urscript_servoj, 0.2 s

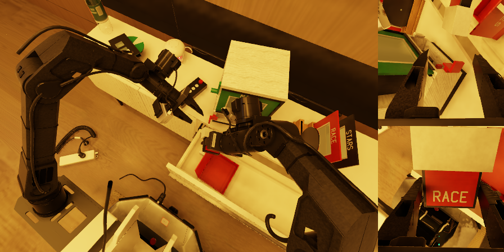R joints 41 118 -113 51 6 13, 350 -13 382, -8 43 -90, 38 -82 -43, 56. L joints -18 105 -81 14 -50 123, 398 83 411, 4 -89 -46, -52 38 -77, 46. Camera 183 -33 919, 32 21 -92, 54 -84 0
servoj([0.7100, 2.0588, -1.9639, 0.8822, 0.1062, 0.2286]) # right
rq_move(114) # right
servoj([-0.3092, 1.8394, -1.4127, 0.2456, -0.8682, 2.1413]) # left
rq_move(139) # left

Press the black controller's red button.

servoj([0.7171, 1.9884, -1.7412, 0.7360, -0.0215, 0.2873]) # right
rq_move(219) # right
servoj([-0.2843, 1.8400, -1.4446, 0.2197, -0.7928, 1.9835]) # left
rq_move(255) # left
